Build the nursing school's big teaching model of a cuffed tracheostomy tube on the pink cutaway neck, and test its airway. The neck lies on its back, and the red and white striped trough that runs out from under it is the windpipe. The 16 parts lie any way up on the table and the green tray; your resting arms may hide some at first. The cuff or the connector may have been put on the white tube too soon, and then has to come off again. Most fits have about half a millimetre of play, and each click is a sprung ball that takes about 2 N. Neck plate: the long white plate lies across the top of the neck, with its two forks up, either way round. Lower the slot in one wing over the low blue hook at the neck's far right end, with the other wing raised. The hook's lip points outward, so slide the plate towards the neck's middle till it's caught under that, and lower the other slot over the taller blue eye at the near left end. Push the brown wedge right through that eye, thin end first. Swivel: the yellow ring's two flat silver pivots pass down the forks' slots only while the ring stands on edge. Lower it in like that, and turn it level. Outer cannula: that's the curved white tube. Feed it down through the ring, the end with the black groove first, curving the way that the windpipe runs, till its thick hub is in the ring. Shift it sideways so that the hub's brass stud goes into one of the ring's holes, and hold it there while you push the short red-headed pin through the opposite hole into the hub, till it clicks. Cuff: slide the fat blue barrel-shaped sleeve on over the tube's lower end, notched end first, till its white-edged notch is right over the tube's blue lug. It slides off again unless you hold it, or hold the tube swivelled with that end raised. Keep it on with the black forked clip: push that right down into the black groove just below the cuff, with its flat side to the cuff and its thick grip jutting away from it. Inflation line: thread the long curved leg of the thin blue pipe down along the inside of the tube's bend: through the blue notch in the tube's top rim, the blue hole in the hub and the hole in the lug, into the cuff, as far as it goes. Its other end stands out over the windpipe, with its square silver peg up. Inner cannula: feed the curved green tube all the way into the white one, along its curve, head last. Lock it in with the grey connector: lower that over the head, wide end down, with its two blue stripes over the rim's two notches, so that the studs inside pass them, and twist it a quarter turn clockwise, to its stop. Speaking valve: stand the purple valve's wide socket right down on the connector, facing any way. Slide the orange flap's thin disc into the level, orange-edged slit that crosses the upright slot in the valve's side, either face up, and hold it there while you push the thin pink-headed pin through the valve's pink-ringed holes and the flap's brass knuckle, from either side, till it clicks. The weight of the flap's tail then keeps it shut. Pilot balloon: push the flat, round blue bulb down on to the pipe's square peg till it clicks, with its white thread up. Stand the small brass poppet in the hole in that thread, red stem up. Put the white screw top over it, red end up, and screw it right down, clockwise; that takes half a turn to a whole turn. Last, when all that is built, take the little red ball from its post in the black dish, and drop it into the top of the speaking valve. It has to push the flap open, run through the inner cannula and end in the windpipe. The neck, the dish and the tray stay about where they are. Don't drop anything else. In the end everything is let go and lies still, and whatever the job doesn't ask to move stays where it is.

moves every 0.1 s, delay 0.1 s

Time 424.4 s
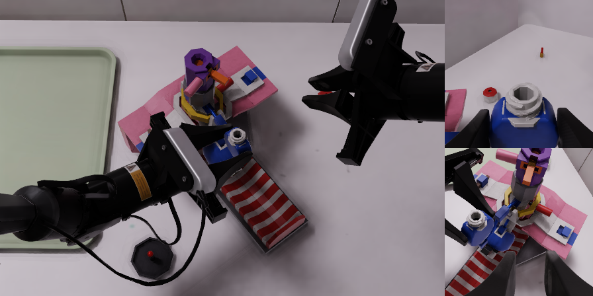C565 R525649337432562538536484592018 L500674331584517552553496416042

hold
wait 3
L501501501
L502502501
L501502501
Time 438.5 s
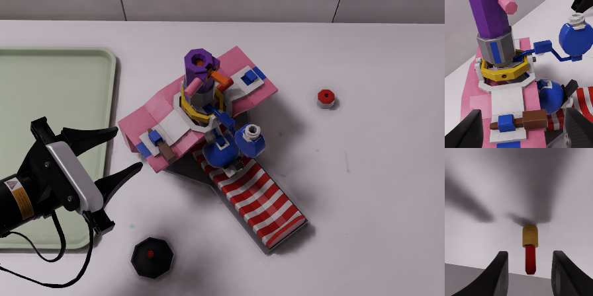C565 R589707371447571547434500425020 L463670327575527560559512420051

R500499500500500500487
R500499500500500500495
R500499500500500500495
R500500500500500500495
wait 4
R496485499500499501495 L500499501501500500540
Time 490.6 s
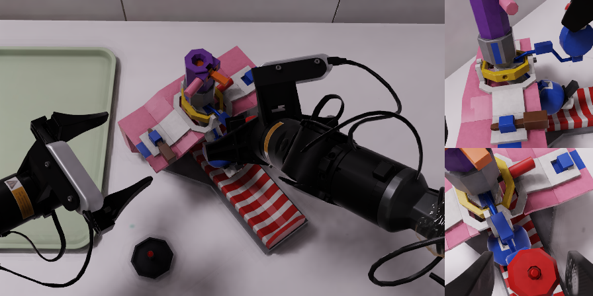C565 R506671335473579556594509532045 L463670327575527560559513420098

R498487503507473503500
R499488502506470502500
R499486502507472502500
R499488501507468502500
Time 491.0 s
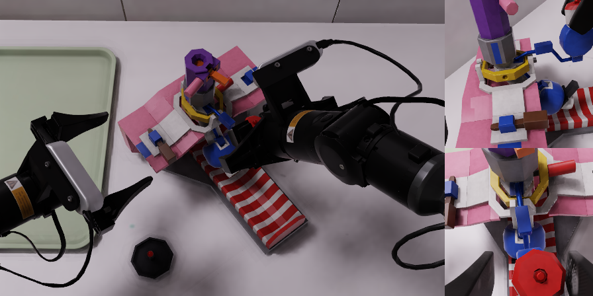C565 R506671335455577545579511560045 L463670327575527560559513420098

R499489501507472502500
R498490499507463502500
R497490499507455502500
R498489499507464502500
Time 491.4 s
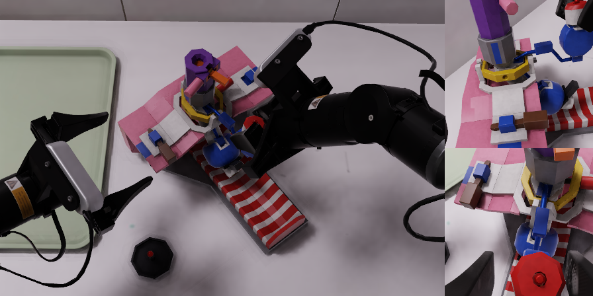C565 R506671336440575529554510584045 L463670327575527560559513420098

R499489498505479502500
R501490500504492501500
R501490502504497501500
R501490502504498501500
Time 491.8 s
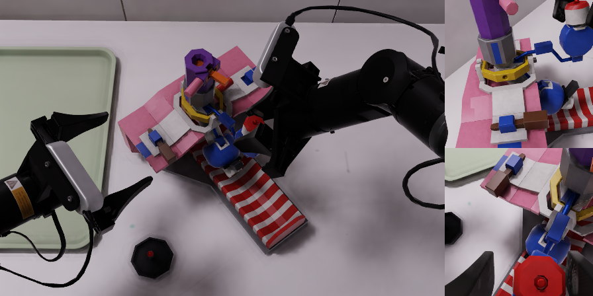C565 R506671337434573516533509594045 L463670327575527560559513420098

R501490502503499501500
R501491502
R501492501
R501494501
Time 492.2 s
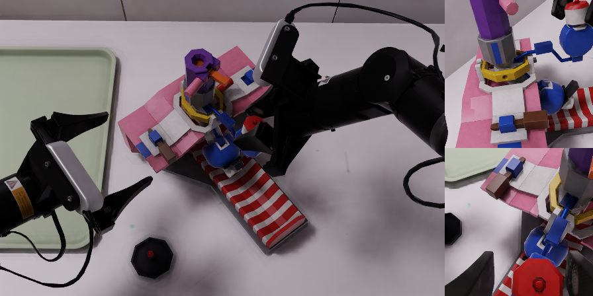C565 R506670337433573516532508594045 L463670327575527560559513420098

R501497500
hold
hold
hold
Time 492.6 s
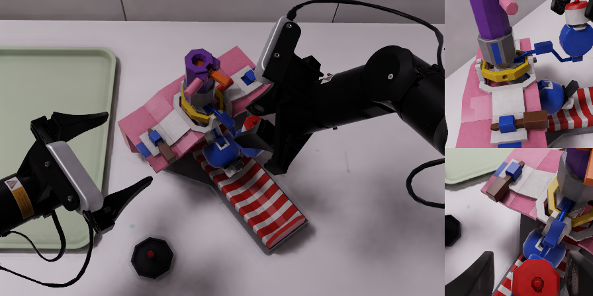C565 R506669337433572517532507595045 L463670327575527560559513420098

hold
R500500500500500500472
R500500500500500500472
R500501500500500500485
R500500500500500500490
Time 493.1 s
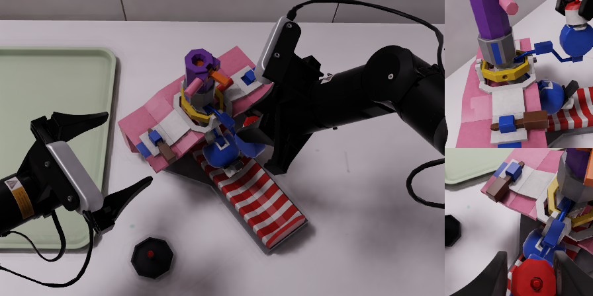C565 R506669337433572517532507595028 L463670327575527560559513420098

R500500500500500500490
R500500500500500500490
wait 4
R500502500505500497490
R500503499510501495490
R501503500508508495490
R500503502504515496490
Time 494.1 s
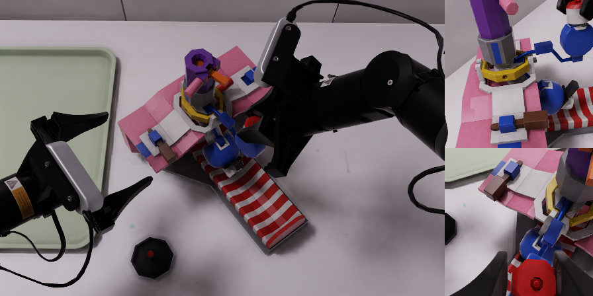C565 R506669337435573521532501595028 L463670327575527560559513420098

R501503503499522498490
R501503503498524499490
R501503503498525499490
R501503503498525499490
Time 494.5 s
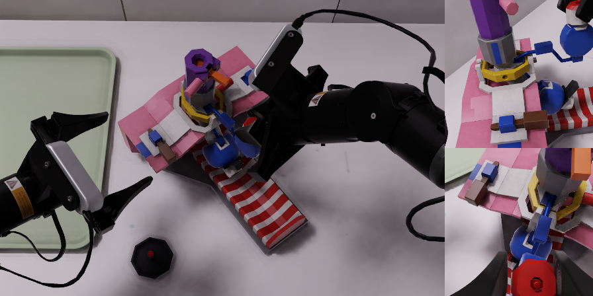C565 R506669336443574535552500585028 L463670327575527560559513420098

R501503503498525499490
R501503503498525499490
R502504502498525499490
R502504501497524498490
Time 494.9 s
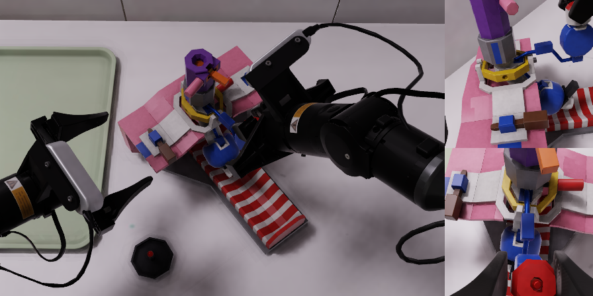C565 R506669336456577547574501567028 L463670327575527560559513420098

R502504501497524498490
R501505502497524498490
R501505502497525498490
R501504502497525498490
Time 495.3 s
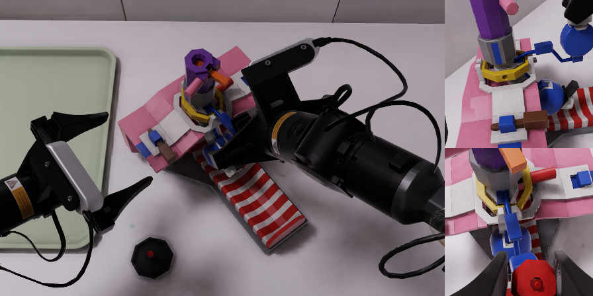C565 R506669336471579555589501545028 L463670327575527560559513420098

R502504501497525498490
R502504501497524497490
R502504501498524497490
R502504500498524497490
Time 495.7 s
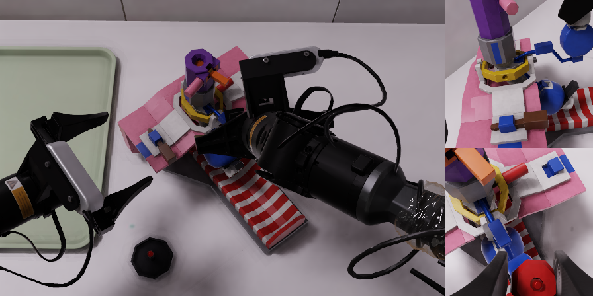C565 R505669335488581558598501519028 L463670327575527560559513420098

R502503500498524497490
R502503500498524497490
R502504500498524497490
R502504499498525498490
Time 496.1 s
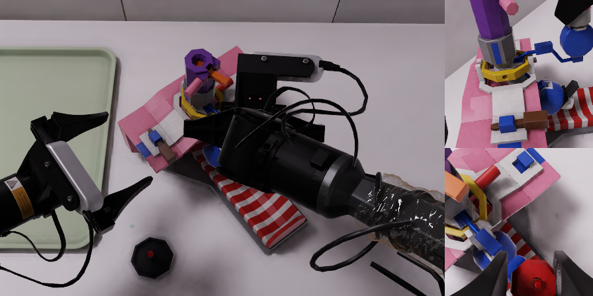C565 R505669335505583556600499492028 L463670327575527560559513420098

R501504499499517498490
R500504499499509498490
R499503499
R499503499
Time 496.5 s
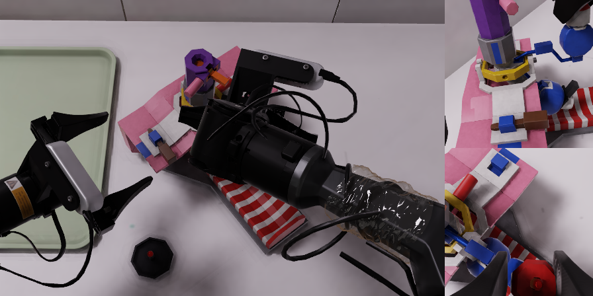C565 R505669335516583553597498474028 L463670327575527560559513420098

R498504499
R498503499
R499503499
R499503500
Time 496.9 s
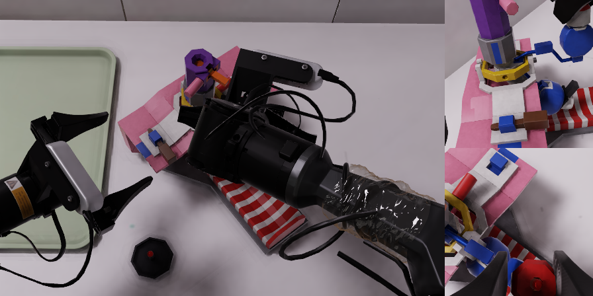C565 R504669335517584552596497473028 L463670327575527560559513420098

R499503500
R500503500
R500503500
R500503500
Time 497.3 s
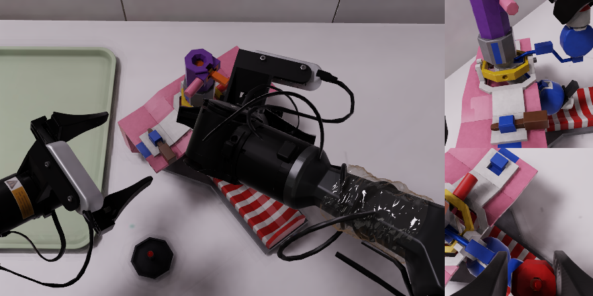C565 R504669335517583553596497473028 L463670327575527560559513420098

R500503500
R500502500
R500502499
R500502500
R500502500
R500502500
R500502500
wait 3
R500500500500500500518
R501498500500501500518
R500496501503482502511
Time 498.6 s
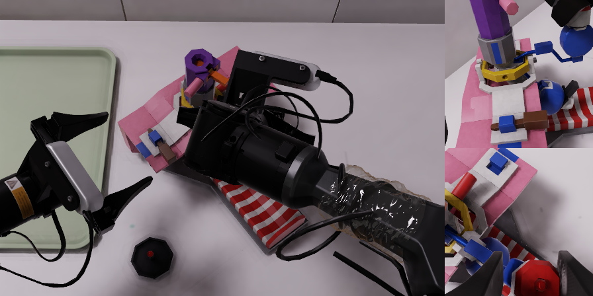C565 R504670335518583552596496473039 L463670327575527560559513420098

R498490503506463506500
R494486505509449509500
R494485505509446509500
R493485502509446509500
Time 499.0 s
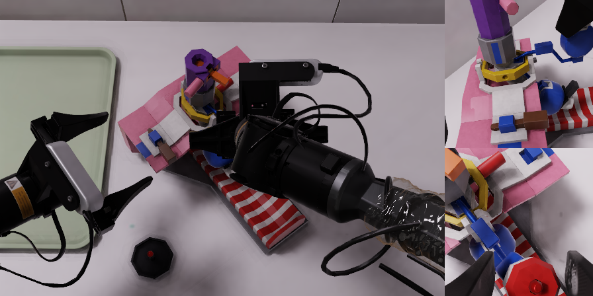C565 R506672335493583556599500512045 L463670327575527560559513420098

R493485500507453508500
R493481503509464508500
R494482503508468507500
R495481504508473507500
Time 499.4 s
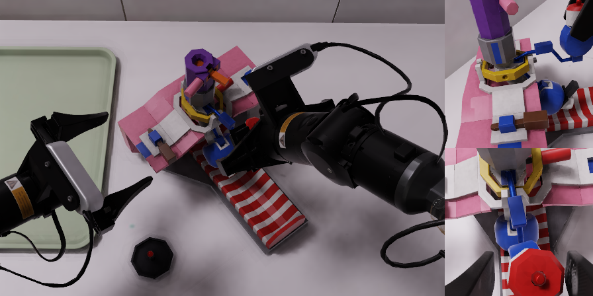C565 R507674335462581545581506558045 L463670327575527560559513420098

R497482502508469506500
R497482502507474506500
R497484500507465506500
R496485499506457507500
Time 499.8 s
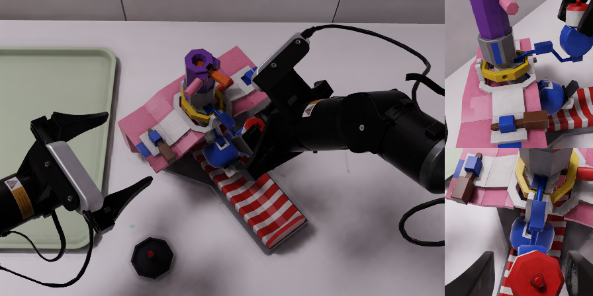C565 R507673336445577532559508580045 L463670327575527560559513420098

R496483500506466506500
R496482499506481505500
R497484501505493503500
R498484504504498503500
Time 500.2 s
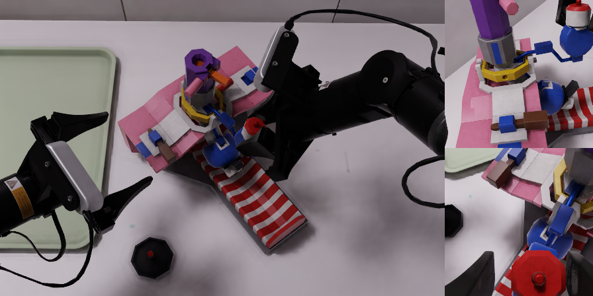C565 R507673336434574514531510595045 L463670327575527560559513420098

R499485505504499502500
R499484504504499502500
R499487502503499502500
R500490501502499502500
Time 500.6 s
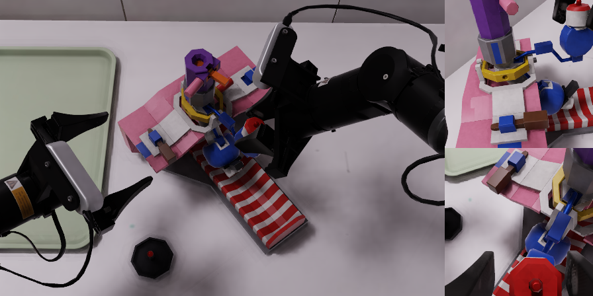C565 R506672337434573514529508595045 L463670327575527560559513420098

R500493501
R500496501
hold
hold
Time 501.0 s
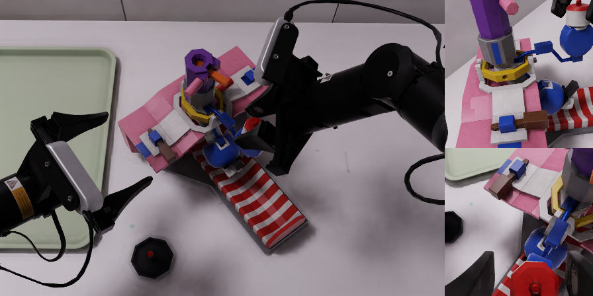C565 R506670337432572515528507596045 L463670327575527560559513420098

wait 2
R500500499502502500500
R500500498503504500500
R500502498502504499472
R500504500501503499472
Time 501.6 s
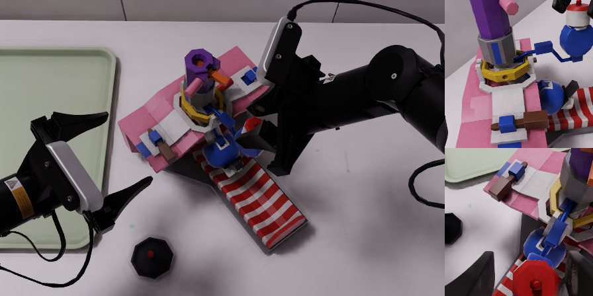C565 R506669337432571517530505595038 L463670327575527560559513420098

R499505499500502499486
R500505499500502499491
R500505499500502499491
R500505499500501499491
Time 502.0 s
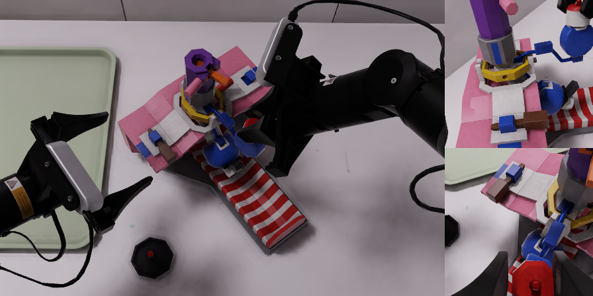C565 R506668337432571519531504595027 L463670327575527560559513420098

R500505499
R500504499
R500504499
R500504500
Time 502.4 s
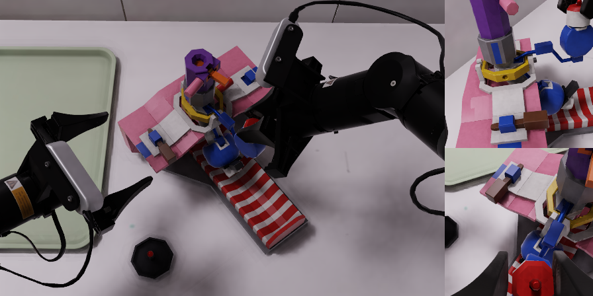C565 R506668337433571520532504595027 L463670327575527560559513420098

R500504500
R500504500
R500503500
R500503500
R500502501496505494490
R500501502494509488490
R501500503494514489490
R503500504496517493490
R503501503496519497490
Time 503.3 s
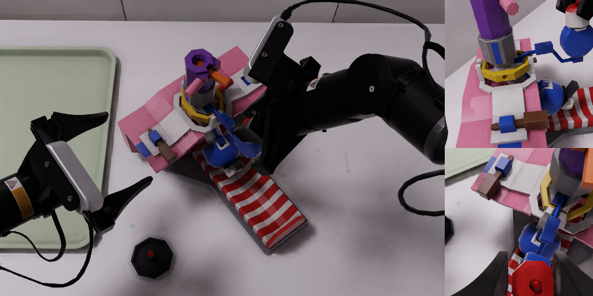C565 R506668337442578523543505590027 L463670327575527560559513420098

R503501502497520498490
R504501502497521499490
R504501502497522499490
R504501502497522499490
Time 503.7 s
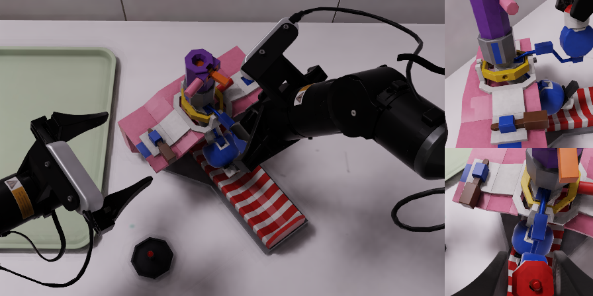C565 R505668336450580533562506579027 L463670327575527560559513420098

R504501502497522499490
R505501502497522499490
R505502502496523498490
R505502502496523498490
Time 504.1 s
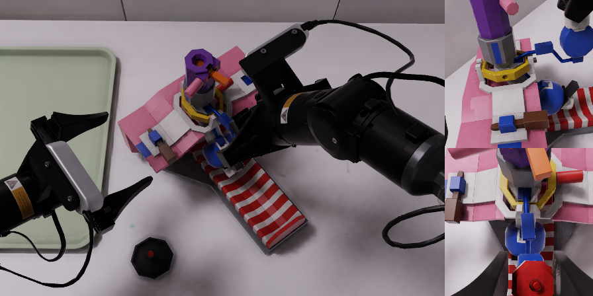C565 R505668336460581542579507561027 L463670327575527560559513420098

R505502502496523498490
R506502502496523498490
R507502502496523497490
R507502503496523497490
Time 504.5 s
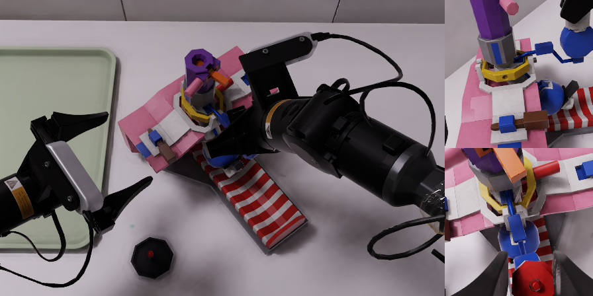C565 R504668336472583548591507541027 L463670327575527560559513420098

R507502502496523497490
R507501502496523497490
R507501502496524498490
R507501502496524498490
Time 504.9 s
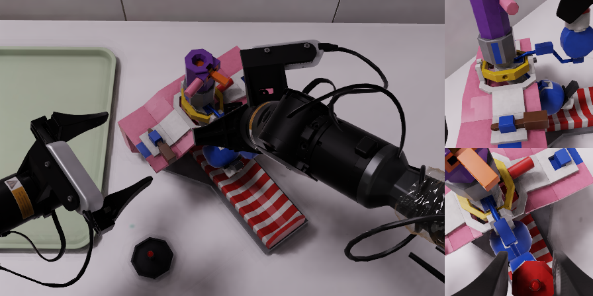C565 R504668335485585551598507518027 L463670327575527560559513420098

R507501502496524498490
R506501502497524497490
R506501501497524497490
R506501501497523498490
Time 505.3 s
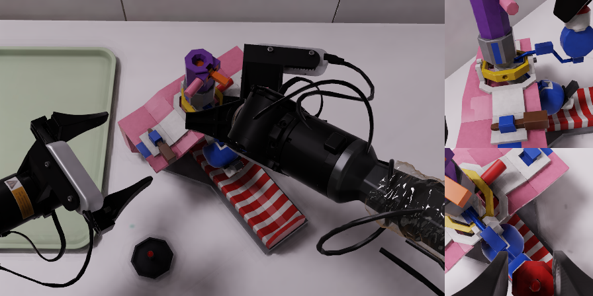C565 R504668335499587550600505493027 L463670327575527560559513420098

R506500501497523498490
R505500501498516498490
R504500501499510499490
R503500501499505499490
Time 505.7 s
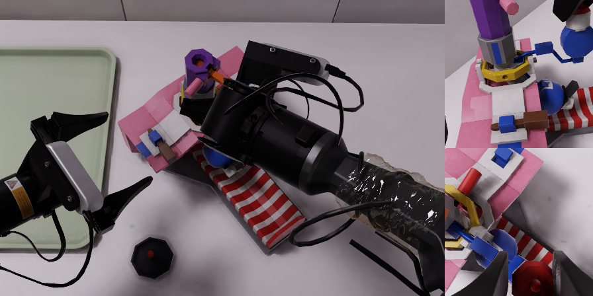C565 R504668335510588547596503473027 L463670327575527560559513420098

R503500501499503499490
R502500502
R502500502
R502500501
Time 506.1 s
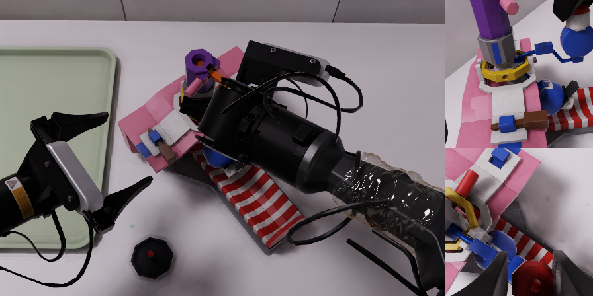C565 R504668335512588547596503471027 L463670327575527560559513420098

hold
hold
hold
R500499500500500500519
R499499500500500500519
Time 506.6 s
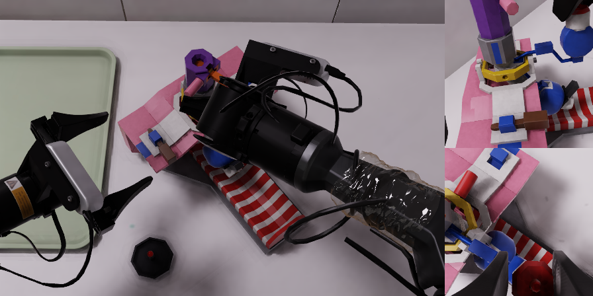C565 R504668335512588546595502470027 L463670327575527560559513420098

R499499501503480501512
R498496502507461504500
R495495502510447506500
R492492502512444507500
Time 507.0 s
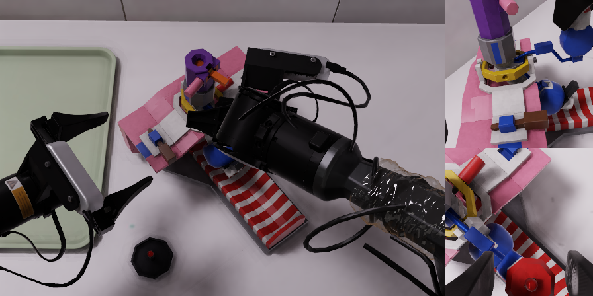C565 R506670335501587549600503493045 L463670327575527560559513420098

R491491501513444507500
R491492499512449507500
R492491500510462506500
R494492499509466505500
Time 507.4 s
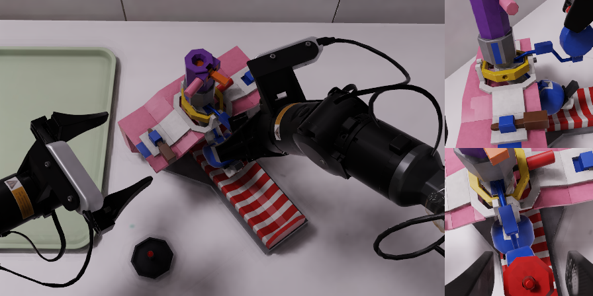C565 R507671336466583545586509550045 L463670327575527560559513420098

R496491500508473505500
R497492498508468505500
R497491499508474505500
R497493497508465506500
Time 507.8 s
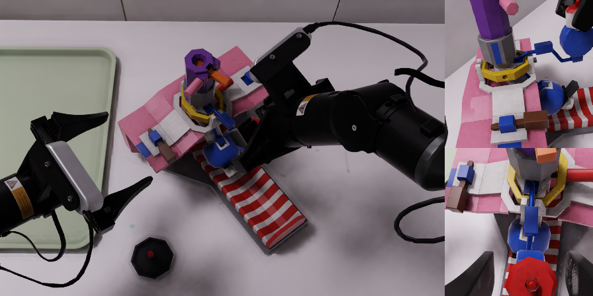C565 R506671337448578535565510575045 L463670327575527560559513420098

R497497495507456506500
R497496495506465505500
R496493495505480504500
R497492498503493503500
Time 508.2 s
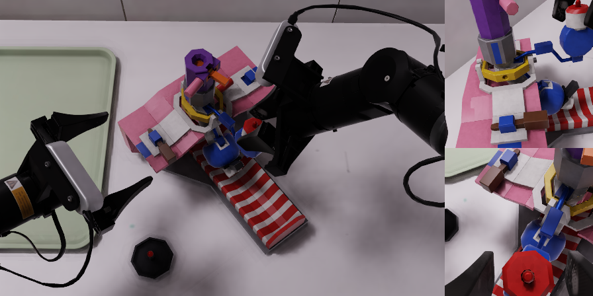C565 R507672337434574515532509594045 L463670327575527560559513420098

R498493500503497502500
R498493500503498501500
R498494500
R499494500
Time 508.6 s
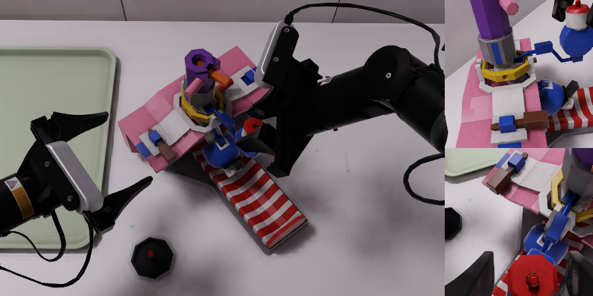C565 R507672337433573514529508596045 L463670327575527560559513420098

R500495500
R500496500
R500496500
R500498500
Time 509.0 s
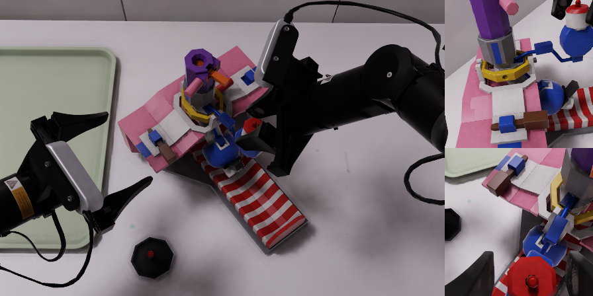C565 R506671337433573515528506596045 L463670327575527560559513420098

hold
hold
hold
R499500499501498500500
R499500498502495499500
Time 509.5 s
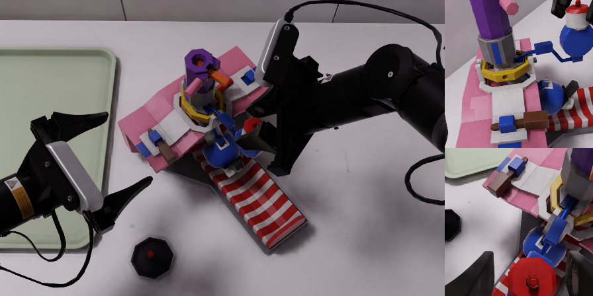C565 R506670337433572515528506596045 L463670327575527560559513420098

R499500498502495499472
R500501499501497500472
R500502499500499499485
R500502499500499499491
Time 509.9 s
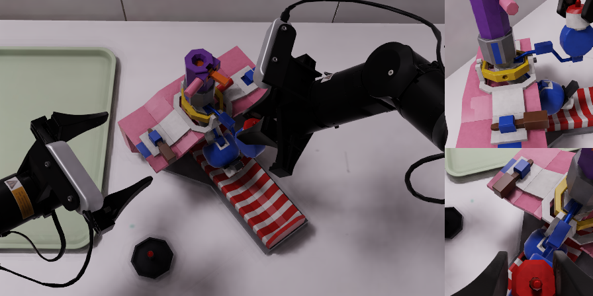C565 R506670337432572514524504597027 L463670327575527560559513420098

R500503499499500500491
R501503500499500500491
R501503500
R500502499
R500502499
R500502500
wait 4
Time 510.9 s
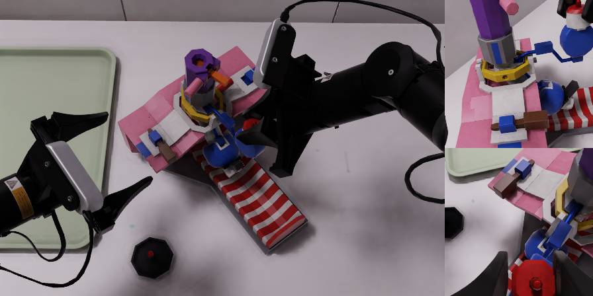C565 R506670337432572513523504597027 L463670327575527560559513420098

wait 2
R500501500499501499490
R499501500498502498490
R500500501498506498490
R501500502499510498490
R500500502499513498490
R501500502500515498490
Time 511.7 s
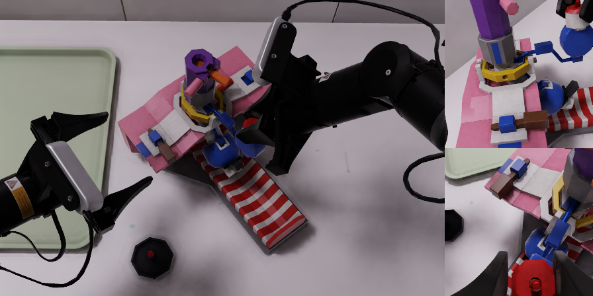C565 R506670337433573515529507595027 L463670327575527560559513420098

R501500502500517499490
R502500502500517499490
R502500502499517499490
R502500502499517499490
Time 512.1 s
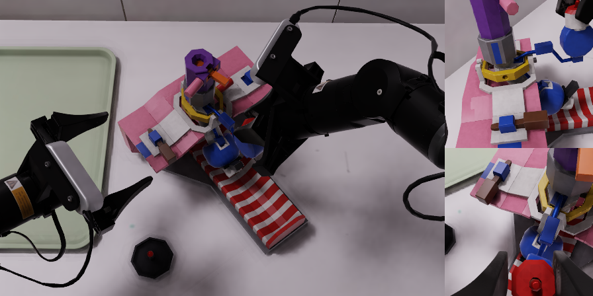C565 R506670337438574525545508589027 L463670327575527560559513420098

R502500502500518499490
R502500502500518499490
R502500502500517499490
R502500502500517499490
